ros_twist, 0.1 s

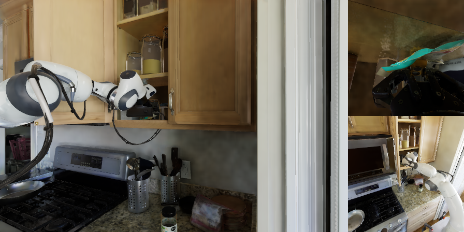R 923 121 533, 80 22 -55, -27 96 -2, 31. Camera 42 -482 546, 89 45 -1, 45 -89 0

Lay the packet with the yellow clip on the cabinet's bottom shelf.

twist: {linear: {x: 0.003, y: -0.002, z: -0.004}, angular: {x: 0.00, y: 0.00, z: 0.00}}
gripper: {position: 0.046}
